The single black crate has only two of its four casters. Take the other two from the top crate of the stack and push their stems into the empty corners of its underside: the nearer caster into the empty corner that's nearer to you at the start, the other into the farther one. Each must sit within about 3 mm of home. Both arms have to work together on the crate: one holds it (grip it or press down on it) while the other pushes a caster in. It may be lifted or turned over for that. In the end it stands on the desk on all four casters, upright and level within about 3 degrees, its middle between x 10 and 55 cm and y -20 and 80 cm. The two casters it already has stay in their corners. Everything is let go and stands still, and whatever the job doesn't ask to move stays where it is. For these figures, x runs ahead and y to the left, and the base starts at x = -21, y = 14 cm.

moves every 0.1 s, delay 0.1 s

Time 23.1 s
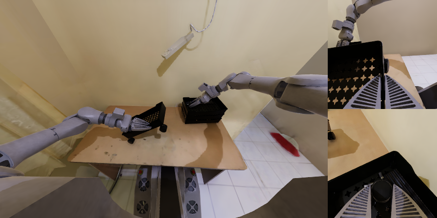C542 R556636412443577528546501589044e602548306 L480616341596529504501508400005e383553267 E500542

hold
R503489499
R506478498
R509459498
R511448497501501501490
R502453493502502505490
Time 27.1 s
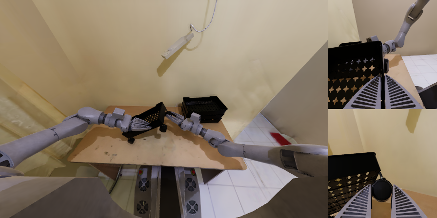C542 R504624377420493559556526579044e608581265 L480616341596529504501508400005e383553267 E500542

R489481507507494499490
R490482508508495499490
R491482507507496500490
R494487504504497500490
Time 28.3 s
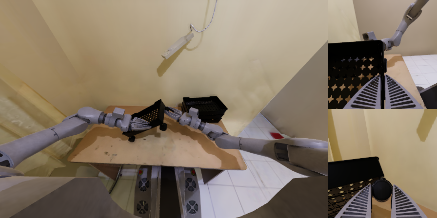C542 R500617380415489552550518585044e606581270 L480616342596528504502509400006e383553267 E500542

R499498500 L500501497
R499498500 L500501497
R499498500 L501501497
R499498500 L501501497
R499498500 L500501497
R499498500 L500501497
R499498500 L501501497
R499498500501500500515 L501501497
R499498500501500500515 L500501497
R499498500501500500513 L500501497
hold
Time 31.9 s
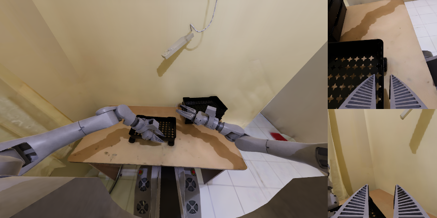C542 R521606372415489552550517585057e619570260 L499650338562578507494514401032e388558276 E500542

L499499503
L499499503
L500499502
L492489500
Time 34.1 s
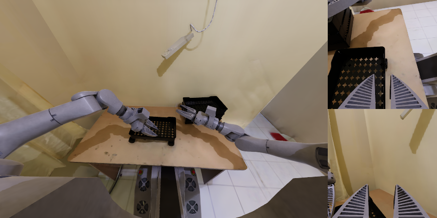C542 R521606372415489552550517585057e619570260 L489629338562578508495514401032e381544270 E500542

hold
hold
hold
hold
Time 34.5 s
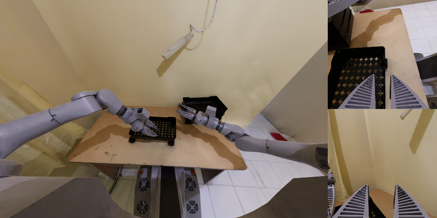C542 R521606372415489552550517585057e619570260 L489629338562578508495514401032e381544270 E500542

hold
hold
hold
hold
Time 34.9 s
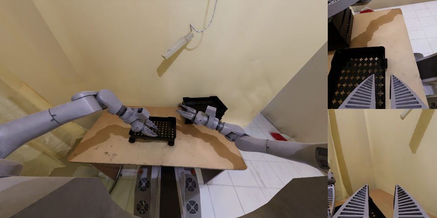C542 R521606372415489552550517585057e619570260 L489629338562578508495514401032e381544270 E500542

done
